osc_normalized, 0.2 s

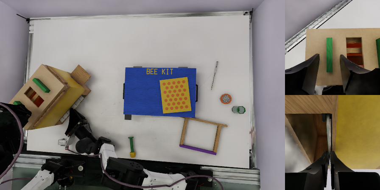R 278 260 59, 66 75 -2, 1 1 100, 3. L 288 348 295, 56 66 -50, 76 -64 0, 40. Camera 327 -194 896, 5 13 -99, 4 -99 -13

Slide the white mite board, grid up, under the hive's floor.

[-0.002, -0.003, 0.002, 0.006, 0.002, 0.006, 0.32, 0.000, 0.000, 0.000, 0.000, 0.000, 0.000, 0.21]
